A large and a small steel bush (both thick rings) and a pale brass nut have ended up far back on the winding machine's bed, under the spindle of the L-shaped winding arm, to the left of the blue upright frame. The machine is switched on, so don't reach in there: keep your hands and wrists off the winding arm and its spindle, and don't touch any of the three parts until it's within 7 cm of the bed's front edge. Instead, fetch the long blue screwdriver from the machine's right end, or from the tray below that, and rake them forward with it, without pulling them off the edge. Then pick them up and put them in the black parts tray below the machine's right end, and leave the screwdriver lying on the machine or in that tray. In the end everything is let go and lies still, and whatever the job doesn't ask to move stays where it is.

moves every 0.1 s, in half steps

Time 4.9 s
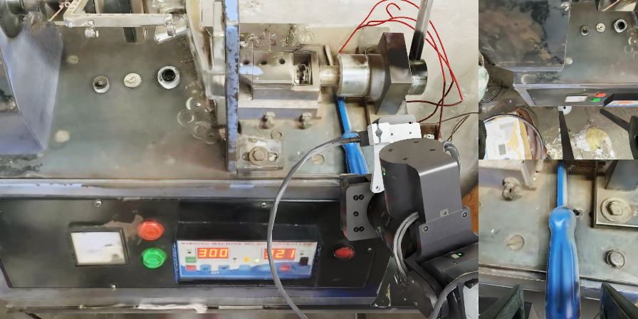C565 R540665322489570570599501515051 L435602318499589545600500502098

R500520504490502496500
R500520502490502496500
R502522502490502496500
R502526500488502497500
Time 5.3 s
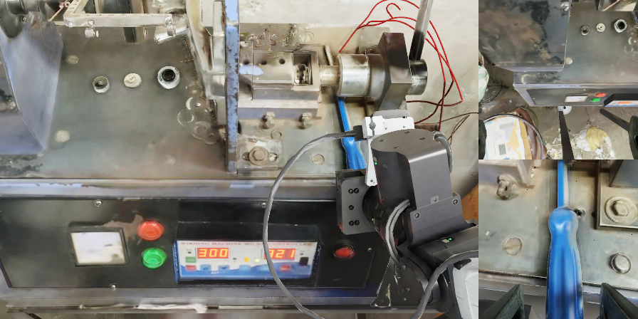C565 R540667324490573568599501514051 L435602318499589545600500502098

R502522496490500496500
R504518496492500496500
R504516496492500496500
R504516496492500496500
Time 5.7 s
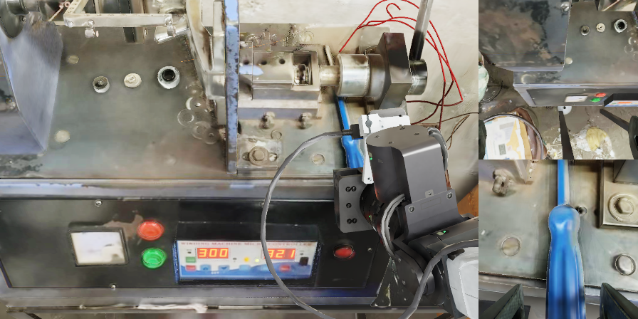C565 R540668324490574566599501514051 L435602318499589545600500502098

R504516494492500496500
R506514492492500496500
R506514490492500496500
R506514490494500496500
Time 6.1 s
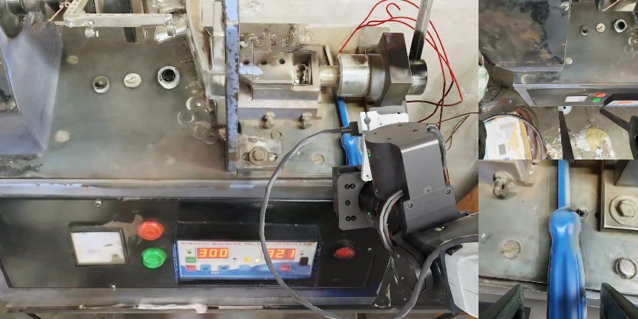C565 R539668325490575566599500514051 L435602318499589545600500502098

R505516488494500496500
R505516488494500498500
R505516488492500498500
R505516488492500498500
R505516488492500498500
R505516488494500498500
R505516488492500498500
R505516488494500498500
R505516488494500498500
R504514490494500498500
R506516490494500498500
R506516490494500498500
R506514490494500498500
R504514490494500498500
R504514490494500498500
R504514490494500498500
R506514490494500498500
R506512490
R504512490
R504510492
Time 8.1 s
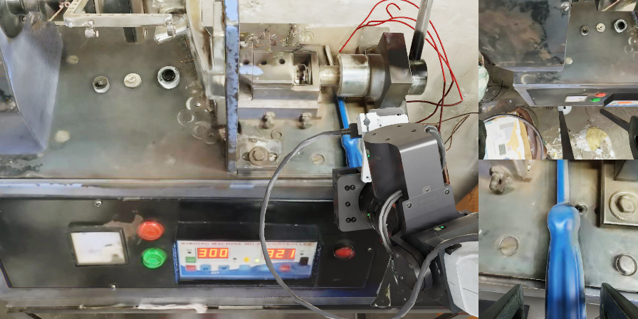C565 R540669324491575565599500514051 L435602318499589545600500502098

R504510492
R504510492
R504510492496500498460
R504510492496500498460
R504510492496500498468
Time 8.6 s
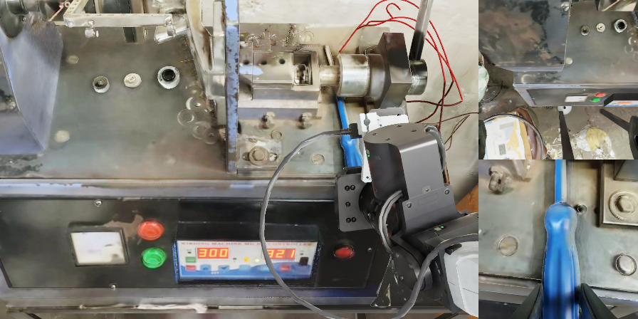C565 R540669324491575565599500514025 L435602318499589545600500502098

R504510492496500498477
R504510492496500498477
R504510492496500498477
R505508482
R505506472494500498490
R508500450492500498490
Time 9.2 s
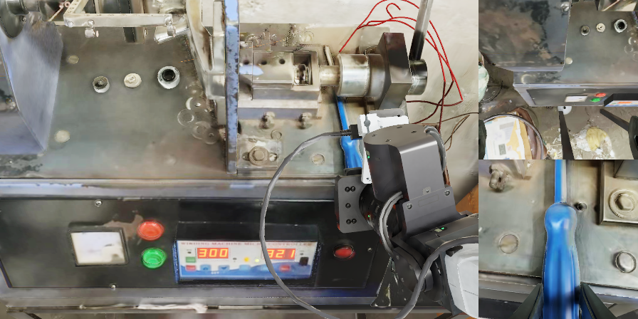C565 R540669323491576564599500514025 L435602318499589545600500502098

R511498431490500498490
R513492423488502499490
R515490423488502497490
R516482421482502495490
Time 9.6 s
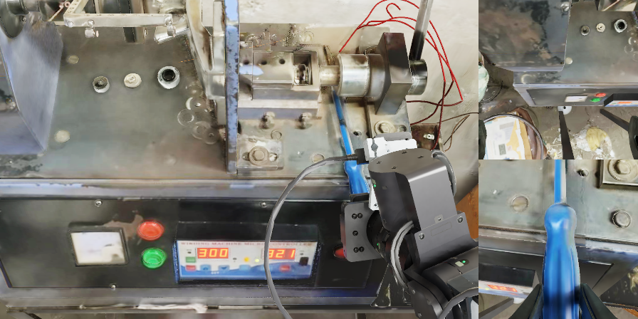C565 R540666313490578561599501515025 L435602318499589545600500502098

R518474421476504495490
R520452419466504492490
R518430421458504492490
R512406417452498490490
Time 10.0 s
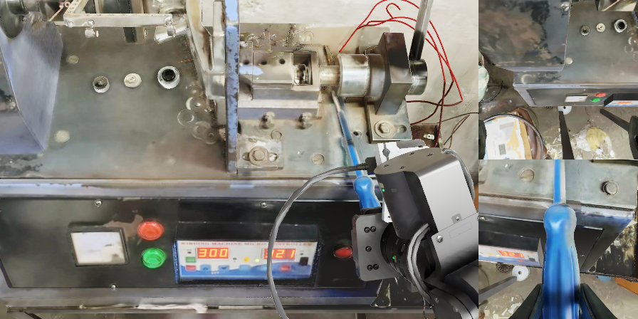C565 R541653303492587549599501514025 L435602318499589545600500502098

R512398407447494488490
R497398394447482486490
R483408381447472484490
R457438380453462484490
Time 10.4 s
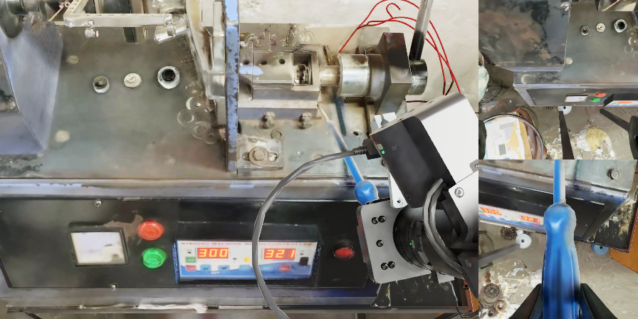C565 R536636294491594534597500526025 L435602318499589545600500502098

R439460387459458486490
R412498404471458487490
R392520423484460493490
R382534455496470498490
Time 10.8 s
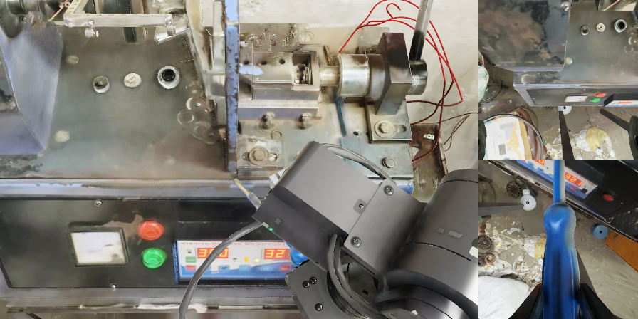C565 R521636279491598517585499553025 L435602318499589545600500502098

R379534487504482506490
R385530533515502511490
R391522563523514517490
R402518592531530521490
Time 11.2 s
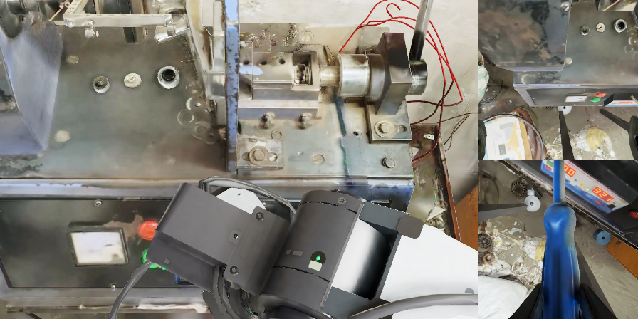C565 R505644281490598520584497554025 L435602318499589545600500502098

R411514608535538522490
R417514618537544522490
R420514626537548522490
R422512632539550522490
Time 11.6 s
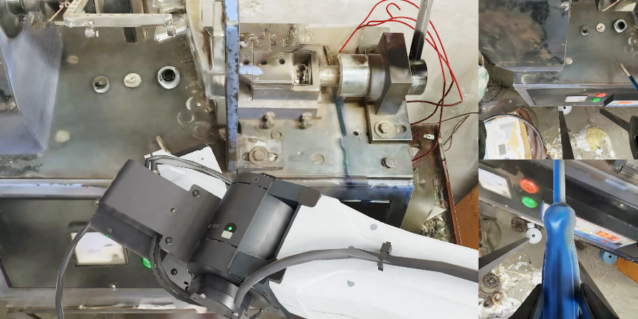C565 R493650295490593535593496537025 L435602318499589545600500502098

R424510632539552522490
R434506627535546520490
R443502623531540517490
R463498610520528509490
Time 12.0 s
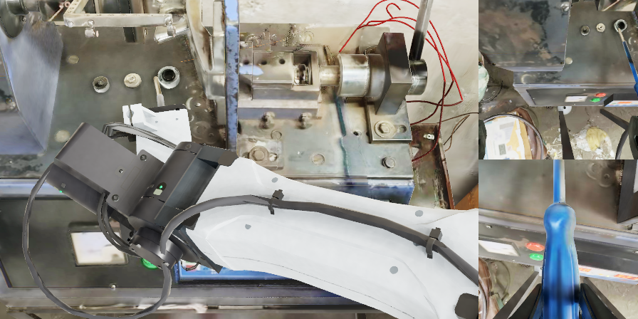C565 R481655314493587549599499516025 L435602318499589545600500502098

R474496599514520503490
R487494575508512500490
R494494554506506498490
R501494532504502496490
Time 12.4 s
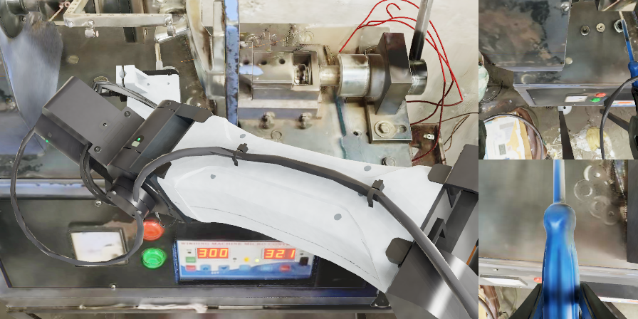C565 R479655322494586551599501510024 L435602318499589545600500502098

R505494518
R507496514
R509496512
R509496512
R509496512
R509498512
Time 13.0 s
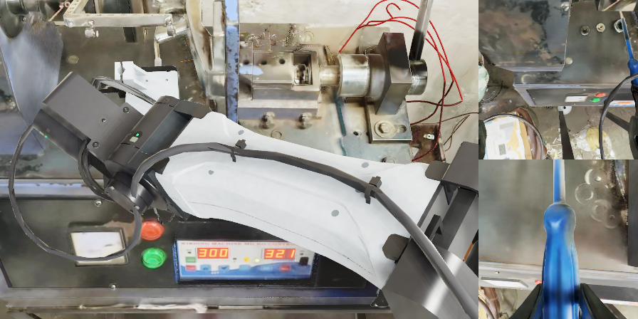C565 R478655323494586551599501511024 L435602318499589545600500502098

R509498512
R506498510
R506498508
R506498508
R506498508
R506498508
R506498508
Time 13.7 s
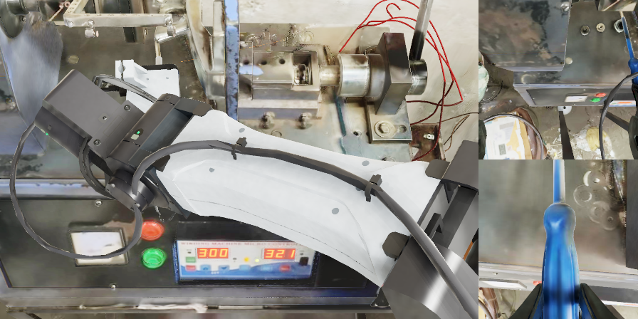C565 R479655323494586551599500511024 L435602318499589545600500502098

R504498508
R504498506
hold
hold
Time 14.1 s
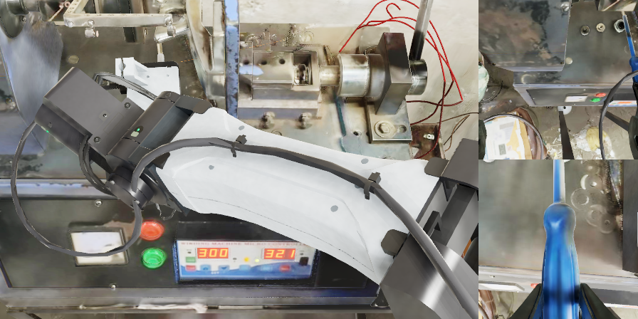C565 R479654324495586552599499511024 L435602318499589545600500502098

hold
R504510502500502498490
R504522502498502496490
R506532502496502494490
R506538502494502492490
R506538500494502492490
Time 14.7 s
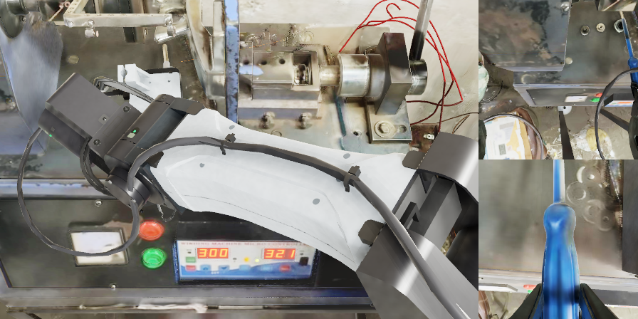C565 R480659325499587550599495510024 L435602318499589545600500502098

R506536498496502492490
R499518484498502498490
R495508468500500504490
R496506460
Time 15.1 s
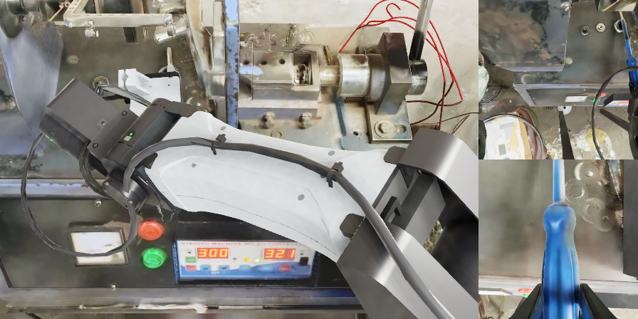C565 R480661325501586551599493509024 L435602318499589545600500502098

R502506458500502506490
R504500452498500506490
R508498452496500506490
R508498450496500506490
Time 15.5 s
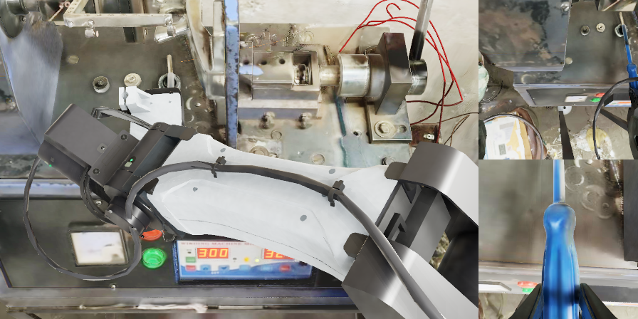C565 R481662321501585552599493509025 L435602318499589545600500502098

R506498452496502506490
R506500452496502506490
R506500450494500506490
R508500450494500506490
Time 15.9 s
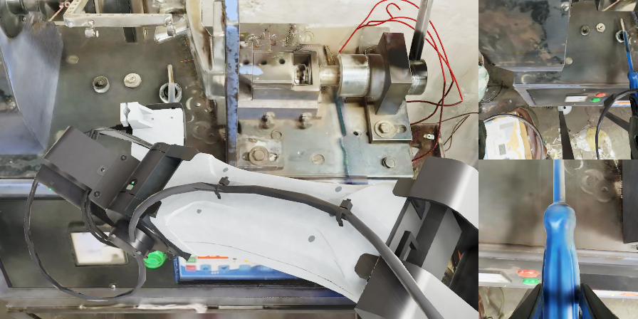C565 R482662316501585553599494509025 L435602318499589545600500502098

R508500450494500506490
R508500450494500508490
R508502450494500508490
R508502450494500508490
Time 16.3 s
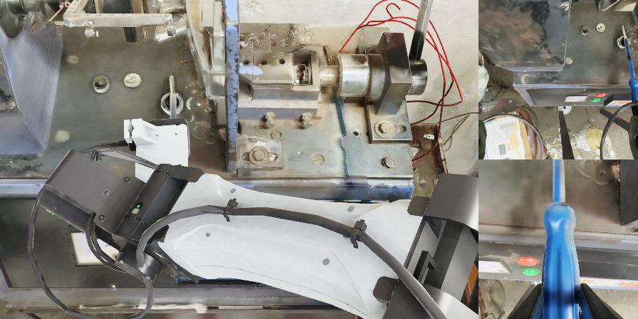C565 R483662312499585553599495509025 L435602318499589545600500502098

R506502450494500506490
R506502450494500506490
R508502450492500506490
R510504448492500506490
